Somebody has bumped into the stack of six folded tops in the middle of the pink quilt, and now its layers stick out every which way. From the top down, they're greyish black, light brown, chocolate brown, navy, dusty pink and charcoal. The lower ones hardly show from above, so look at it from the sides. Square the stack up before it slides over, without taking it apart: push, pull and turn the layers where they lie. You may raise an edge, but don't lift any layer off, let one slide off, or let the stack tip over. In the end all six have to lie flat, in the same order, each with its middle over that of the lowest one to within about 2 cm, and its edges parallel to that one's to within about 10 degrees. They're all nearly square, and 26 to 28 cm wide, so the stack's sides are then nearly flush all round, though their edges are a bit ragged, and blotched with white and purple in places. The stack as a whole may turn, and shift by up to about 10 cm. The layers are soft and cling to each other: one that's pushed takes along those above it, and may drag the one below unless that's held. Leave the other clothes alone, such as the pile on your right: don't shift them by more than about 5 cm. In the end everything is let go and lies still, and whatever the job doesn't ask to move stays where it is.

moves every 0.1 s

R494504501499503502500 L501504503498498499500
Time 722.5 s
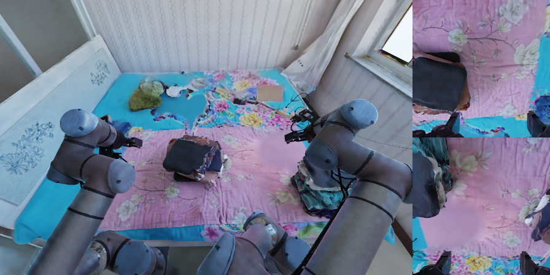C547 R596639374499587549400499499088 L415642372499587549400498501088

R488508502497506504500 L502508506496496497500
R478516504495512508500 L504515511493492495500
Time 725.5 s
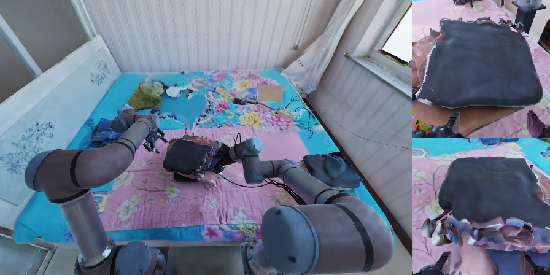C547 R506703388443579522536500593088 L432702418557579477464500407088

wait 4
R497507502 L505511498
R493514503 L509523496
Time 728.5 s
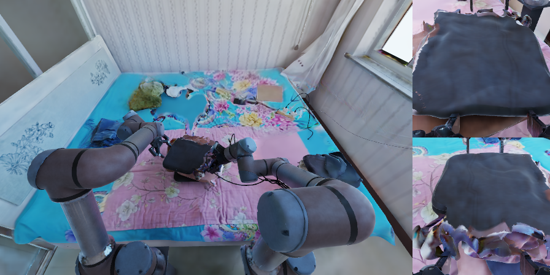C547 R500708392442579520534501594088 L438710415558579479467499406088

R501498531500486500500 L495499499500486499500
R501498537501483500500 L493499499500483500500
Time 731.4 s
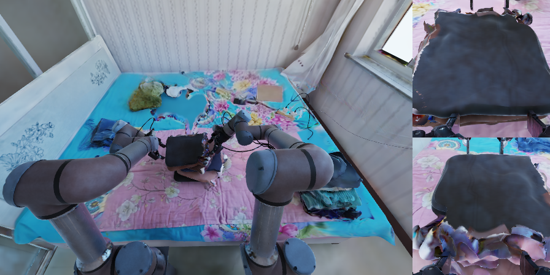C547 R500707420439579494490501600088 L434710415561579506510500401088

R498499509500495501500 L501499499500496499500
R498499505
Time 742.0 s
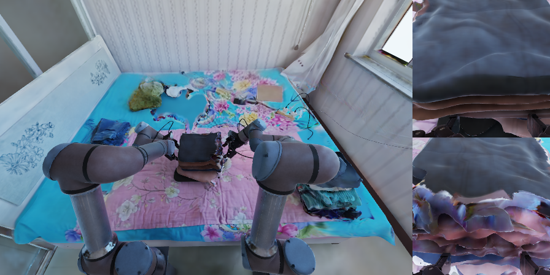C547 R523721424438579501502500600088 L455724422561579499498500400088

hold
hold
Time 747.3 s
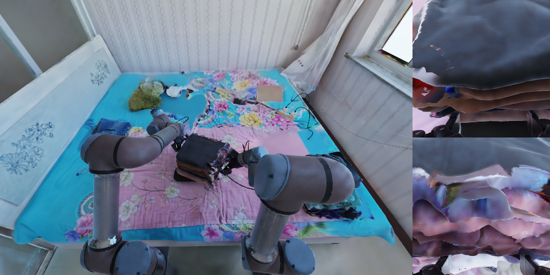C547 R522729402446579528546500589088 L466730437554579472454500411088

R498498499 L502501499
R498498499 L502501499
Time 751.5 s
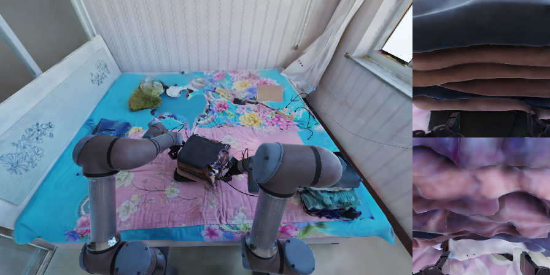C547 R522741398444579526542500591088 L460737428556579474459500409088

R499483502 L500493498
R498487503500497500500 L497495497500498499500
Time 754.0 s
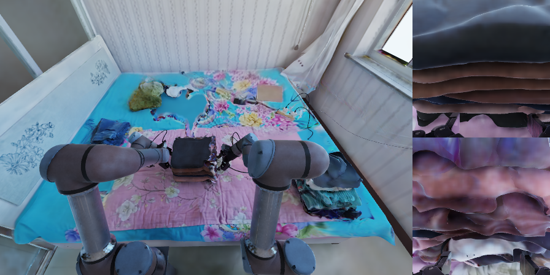C547 R513738413438579500501501600088 L445735415561579499499500400088

R514504499 L486503500
R519496499 L481497500
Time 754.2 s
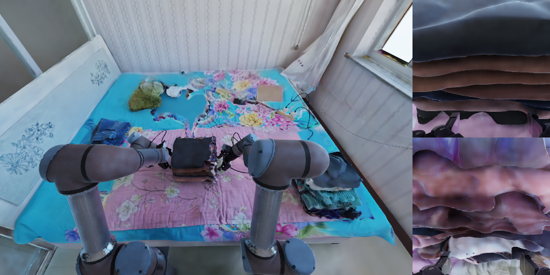C547 R514739413438578501501500600088 L444736414561579499499500400088

R521490498 L479489501
R523473498 L477474501
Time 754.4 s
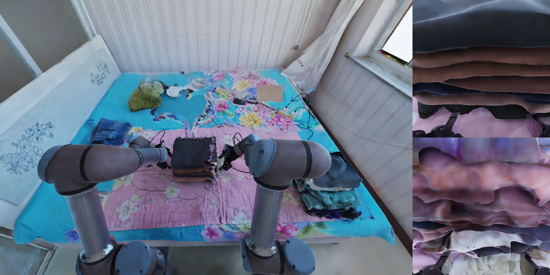C547 R517738413438578500501501600088 L441735414561579499499500400088

R524460499 L476459502
R523446499 L477447502
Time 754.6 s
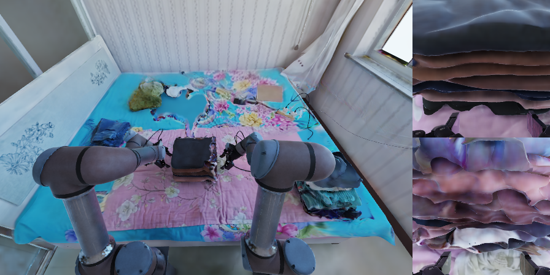C547 R519734413438578500501501600088 L439731415561579499499500400088

R521436500 L478438501
R517438499 L482441501
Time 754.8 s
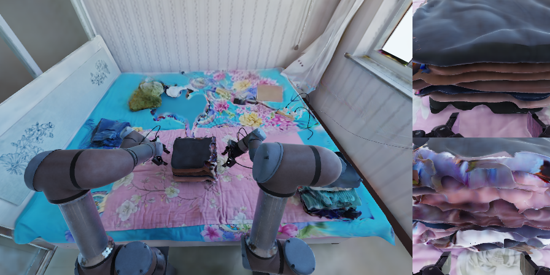C547 R522727413438578500501501600088 L436724415561579499499500400088

R514443499 L486447501
R510459499 L490462500
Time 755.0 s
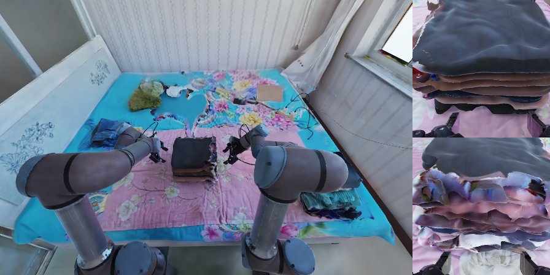C547 R524720413438578500501501600088 L435717415561579499499500400088

R506473499 L493476500
R504484499 L495486500
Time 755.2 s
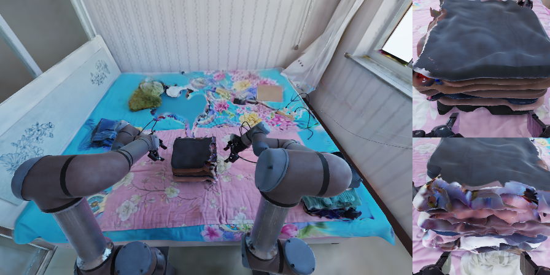C547 R524716413438578500501501600088 L434714415561579499499500400088

R502492500 L497493501
R502495500 L498497501
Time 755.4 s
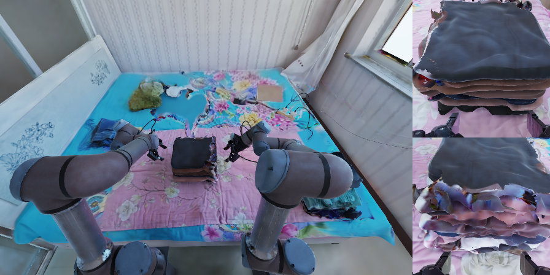C547 R525715413438578500501501600088 L434713415561579499499500400088

R502497500 L498499501
R502498500
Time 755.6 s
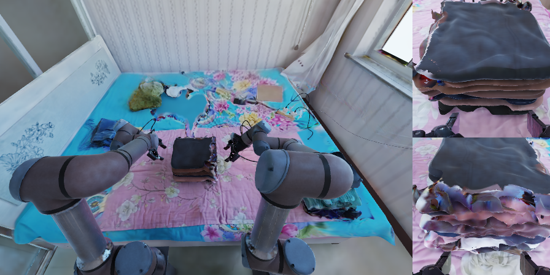C547 R525715413438578500501501600088 L433712415561579499499500400088

hold
hold
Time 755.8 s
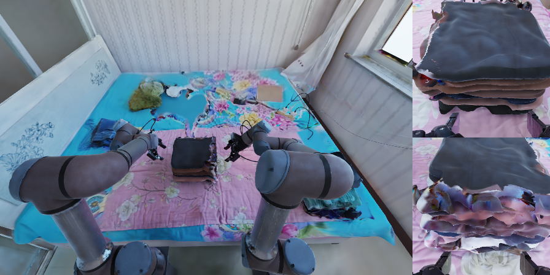C547 R525715413438578500501501600088 L433712415561579499499500400088

hold
hold
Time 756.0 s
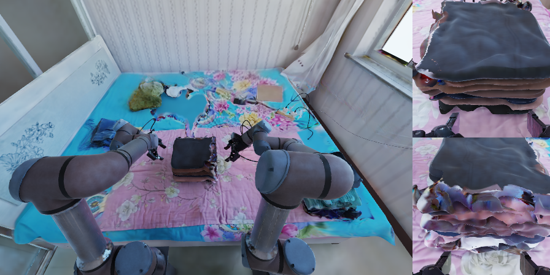C547 R525714413438578500501501600088 L433712415561579499499500400088

hold
hold
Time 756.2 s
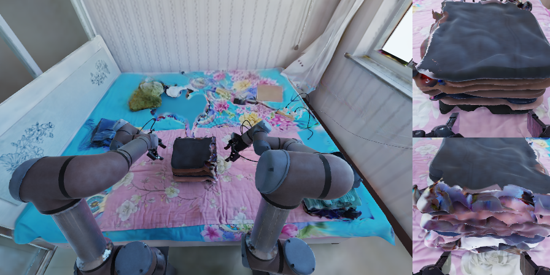C547 R525714413438578500501501600088 L433712415561579499499500400088

hold
hold
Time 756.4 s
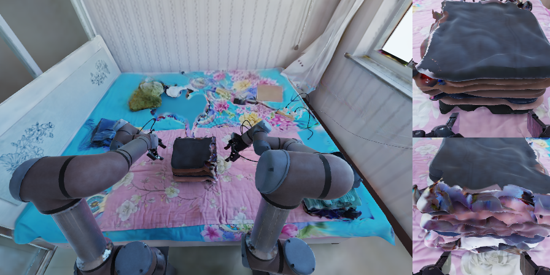C547 R525714413438578500501501600088 L433712415561579499499500400088

hold
hold
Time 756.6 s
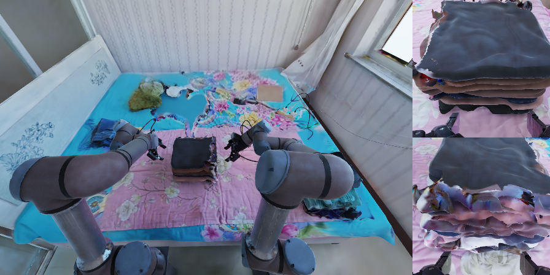C547 R525714413438578501501500600088 L433712415561579499499500400088

hold
hold
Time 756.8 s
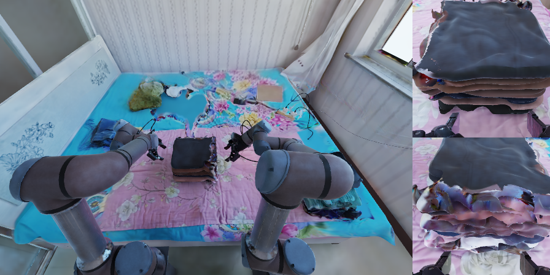C547 R525714413438578501501500600088 L433713415561579499499500400088

done
